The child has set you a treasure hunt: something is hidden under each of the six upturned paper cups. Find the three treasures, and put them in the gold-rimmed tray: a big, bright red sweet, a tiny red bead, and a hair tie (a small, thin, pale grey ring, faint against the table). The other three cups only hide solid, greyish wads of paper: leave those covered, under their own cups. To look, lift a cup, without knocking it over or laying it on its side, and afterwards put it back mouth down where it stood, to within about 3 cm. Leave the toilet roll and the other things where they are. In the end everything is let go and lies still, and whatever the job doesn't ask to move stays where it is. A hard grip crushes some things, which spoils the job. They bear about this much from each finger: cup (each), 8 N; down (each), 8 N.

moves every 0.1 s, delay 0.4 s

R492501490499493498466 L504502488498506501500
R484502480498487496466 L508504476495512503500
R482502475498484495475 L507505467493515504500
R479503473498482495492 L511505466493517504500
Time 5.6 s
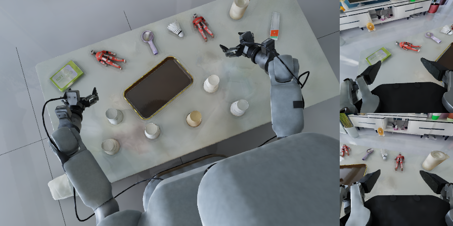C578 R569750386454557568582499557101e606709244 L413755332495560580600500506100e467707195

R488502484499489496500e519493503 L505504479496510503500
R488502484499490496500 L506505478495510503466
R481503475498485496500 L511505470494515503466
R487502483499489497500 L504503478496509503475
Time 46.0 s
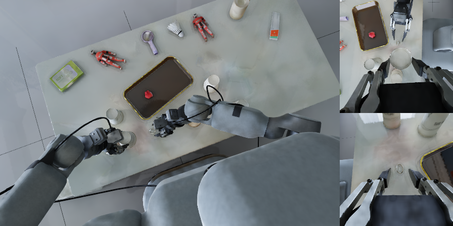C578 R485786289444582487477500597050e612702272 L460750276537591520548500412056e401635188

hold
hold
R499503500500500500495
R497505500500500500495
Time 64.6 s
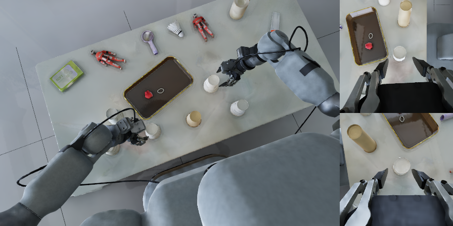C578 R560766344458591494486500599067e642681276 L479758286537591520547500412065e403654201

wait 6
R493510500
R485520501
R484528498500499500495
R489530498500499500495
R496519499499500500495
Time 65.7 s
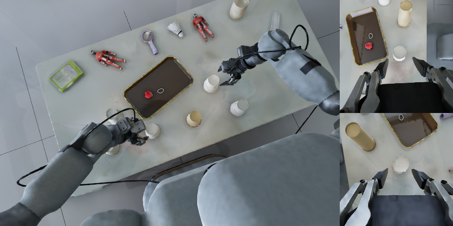C578 R560767345459591495486500599067e641681277 L479758286537591520547500412065e403654201

R498506499499501500495
R499500501500500500495
R499500500500500500495
R498499500500500500495
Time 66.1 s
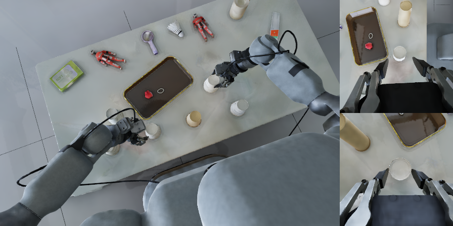C578 R555777344459591494485500599062e637685278 L479758286537591520547500412065e403654201

R498500499500500500495
hold
hold
hold
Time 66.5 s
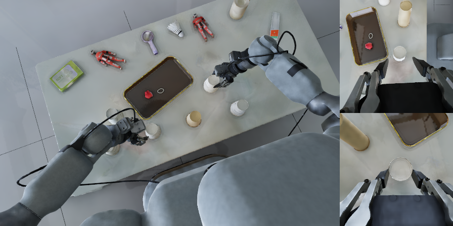C578 R555777345459591494486500599056e636685278 L479758286537591520547500412065e403654201

R502487500500500500508
R505475501
R519465505
R532462505
R542464507e531466498
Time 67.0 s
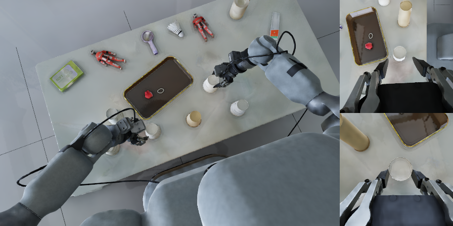C578 R554776344459591493486501599056e638684278 L479758286537591520547500412065e403654201

R544467507e530464498
R546469507
R545469506
R527482504
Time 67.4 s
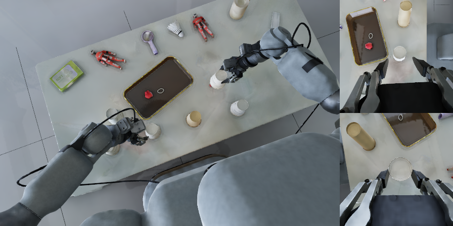C578 R565760346458590494486500599056e646676278 L479758286537591520547500412065e403654201

R510496502
R500502497
R500501498
R500501498
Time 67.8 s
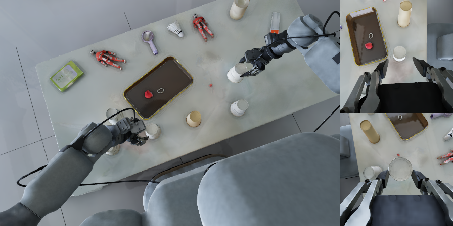C578 R582749350459591495486499599056e654665276 L479758286537591520547500412065e403654201

R500501498
hold
hold
hold
L511503508500500499469
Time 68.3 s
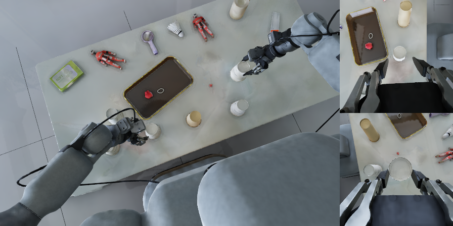C578 R582749349459591494486500599056e655664276 L479758286537591520547500412065e403654201

L521506516501501498469
L528508521502502497479
L526509522501501498494
L527509523501501498500
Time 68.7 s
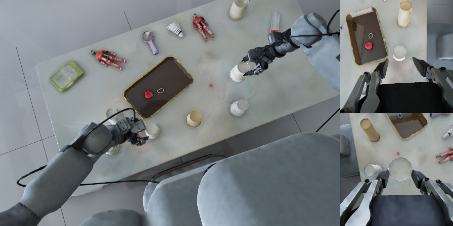C578 R581749349459591494486500599056e655664276 L480759287537591520547500412057e404656202

L517505515
L516506514501501498500
L521508519
L528508522501502497500
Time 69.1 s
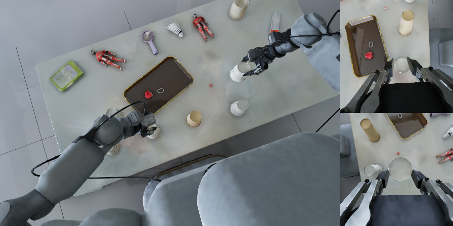C578 R581749349459591494486500599056e655664276 L492762295542588521545500411036e408665210

L518505514
L515507514501501499500
L523508519501501498500e511511524
L529508522501501497500e514513528
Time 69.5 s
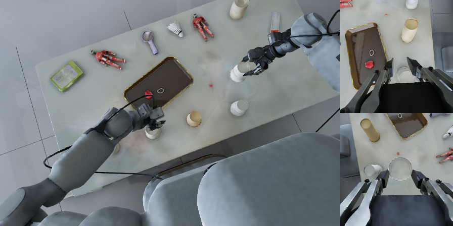C578 R581749349459591494486500599056e655664276 L501764302545587521544500410036e412672217

L516506515
L517507514501501499500
L523508519501502498500
L529508522501502497500
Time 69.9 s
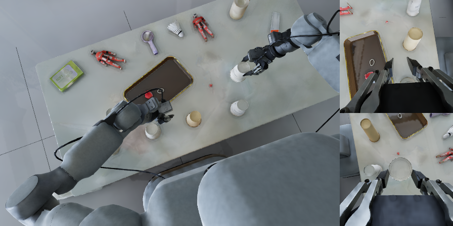C578 R581749349459591494486500599056e655664276 L510767309548585522542500409036e416677224

L517506515
L517507514501501499500
L522508519
L528508522
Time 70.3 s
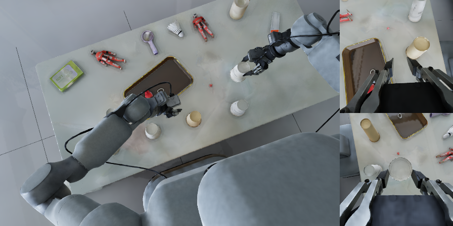C578 R581749349459591494486500599056e655664276 L519769316551583522541500409036e422681232

L517506515501500499500
L516507515e512502519
L521511518e519503525
L529510522
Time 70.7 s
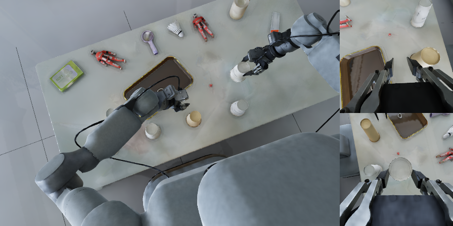C578 R581749349459591494486500599056e655664276 L528772323553582522540500408036e429685239

L518507514
L515510514
L520514518
L525514519
